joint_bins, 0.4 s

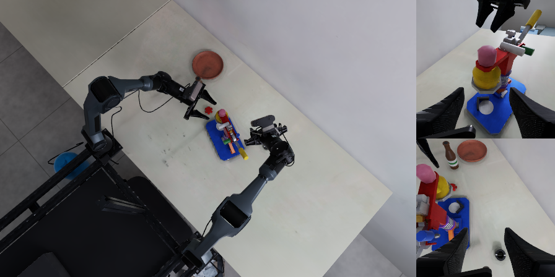R joints 6 123 -109 39 65 -72, 493 -127 194, 27 59 -76, 92 -40 1, 52. L joints -6 115 -63 86 -55 -49, 415 71 157, 35 -86 -37, -93 -37 0, 66. Camera 105 -255 1337, 18 20 -96, 73 -68 0

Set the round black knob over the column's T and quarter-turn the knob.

110 141 140 142 124 90 145 128 128 128 128 128 128 168
